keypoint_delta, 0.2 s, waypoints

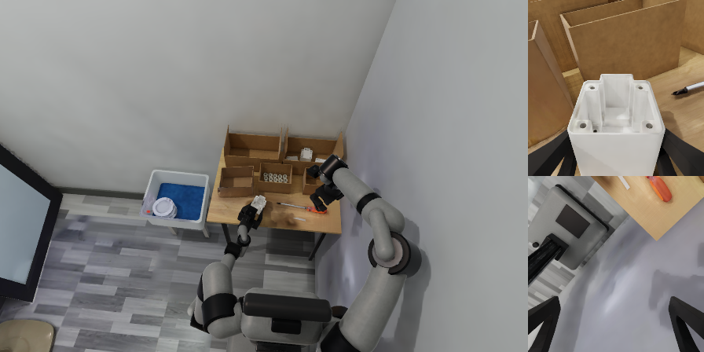R 236 915 458, 0 100 -2, 81 2 59, 89. L -21 1230 587, 43 18 88, 88 14 -46, 57. Camera 1277, 1 85 53, 100 -1 0

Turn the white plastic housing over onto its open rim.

L502485498457510519531509482
